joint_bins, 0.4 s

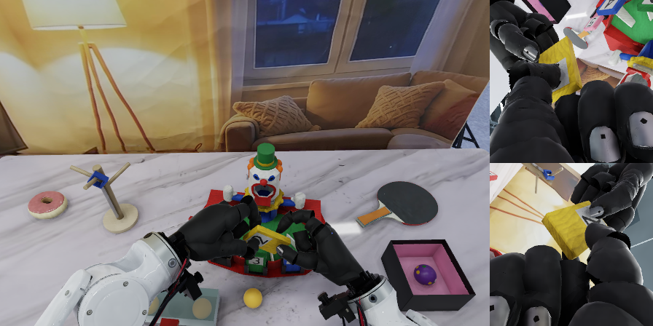R joints -98 -52 58 -98 -4 -38 -19, 381 -65 228, 4 99 10, -100 4 0, 22, tips -54 -113 190, -43 -144 199, -50 -116 104, -25 -109 113, -14 -106 107. L joints 101 -72 -71 -120 38 -3 -23, 381 -25 241, 0 -94 -35, 100 -1 1, 9, tips -14 127 203, -4 132 199, -23 116 122, -2 109 119, 11 106 111. Camera 82 -8 695, 72 1 -69, 0 -100 -1

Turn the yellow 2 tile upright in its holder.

119 151 138 117 146 121 129 71 128 128 128 128 128 128 128 128 128 128 128 128 128 128 128 100 149 128 145 142 117 104 0 128 128 128 128 128 128 128 128 128 128 128 128 128 128 128
